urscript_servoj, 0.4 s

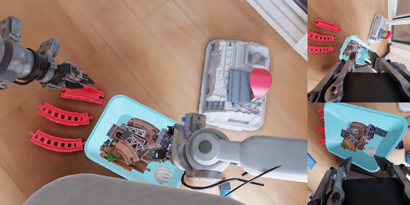R joints -7 49 -77 120 133 -2 53, 205 -2 200, -2 31 -95, 7 -95 -31, 69. L joints -7 -5 63 -116 -154 38 -35, 343 219 351, 12 -51 -85, 27 -81 52, 34. Camera 107 4 1203, 25 4 -97, 17 -99 0
servoj([-0.1271, 0.8611, -1.3429, 2.0919, 2.3279, -0.0427, 0.9324]) # right
rq_move(82) # right
servoj([-0.1228, -0.0864, 1.0918, -2.0300, -2.6839, 0.6573, -0.6039]) # left
rq_move(169) # left

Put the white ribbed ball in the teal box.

servoj([-0.1422, 0.7842, -1.3163, 2.1356, 2.3074, -0.0833, 0.8971]) # right
rq_move(80) # right
